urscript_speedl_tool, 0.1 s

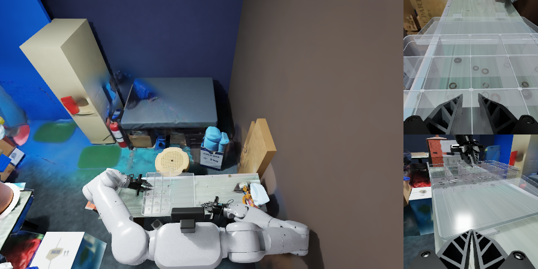R 21 1173 401, -90 31 29, 31 0 95, 0. L -308 1176 511, 80 60 6, 7 1 -100, 17. Camera 1220, 1 77 64, 100 -2 0

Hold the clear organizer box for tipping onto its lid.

speedl(in_tool([0.000, 0.000, 0.000, 0.00, 0.00, 0.00]), a=5) # right
rq_move(255) # right
speedl(in_tool([0.000, 0.000, 0.000, 0.00, 0.00, 0.00]), a=5) # left
rq_move(212) # left
